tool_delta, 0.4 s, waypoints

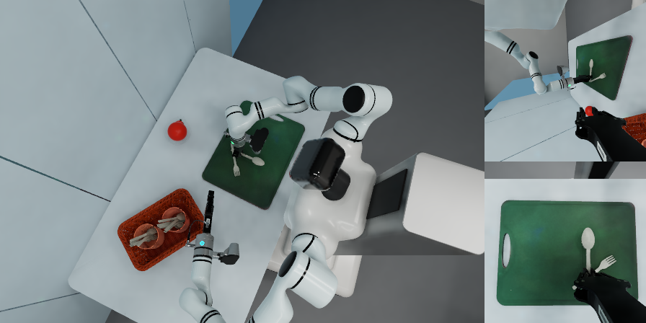R -11 1268 415, 5 100 -3, -44 0 -90, 9. L -108 1053 189, 5 30 95, -19 94 -28, 28. Camera 1312, 0 96 29, 100 0 0

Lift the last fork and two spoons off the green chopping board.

R483520498498499525491 L500500500500500500501
